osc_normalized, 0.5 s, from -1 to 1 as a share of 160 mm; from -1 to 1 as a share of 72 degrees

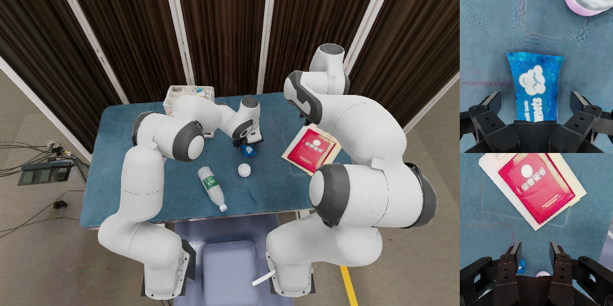R 469 -329 302, 0 0 -100, -97 -23 0, 36. L 522 -109 19, 0 0 -100, -28 96 0, 85. Camera -164 -34 1118, 51 1 -86, -2 -100 -2

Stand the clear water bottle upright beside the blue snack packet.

[0.000, 0.000, 0.000, 0.000, 0.000, 0.000, 0.16, -0.066, 0.052, 0.365, 0.000, -0.001, 0.008, -1.00]
